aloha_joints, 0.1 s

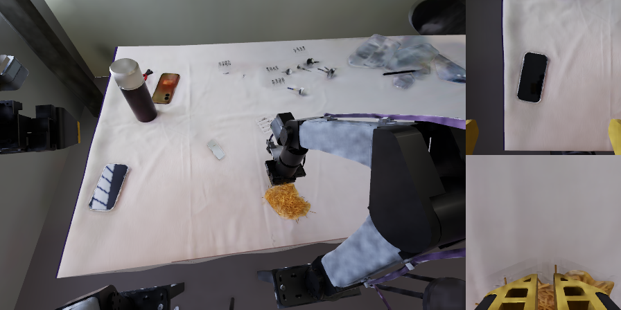R joints 6 104 57 -48 0 3, 274 -202 14, -8 0 -100, 5 -100 -1, 7. L joints 14 78 97 -83 6 12, 278 281 312, 44 0 -90, 1 -100 0, 93. Camera 57 3 584, 50 -11 -86, -12 -99 6
[0.241, 1.362, 1.693, -1.451, 0.106, 0.208, 1.00, 0.097, 1.812, 1.000, -0.837, -0.006, 0.046, 0.08]

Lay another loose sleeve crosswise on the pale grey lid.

[0.241, 1.362, 1.693, -1.451, 0.106, 0.208, 1.00, 0.077, 1.768, 0.994, -0.802, 0.003, -0.035, 0.07]
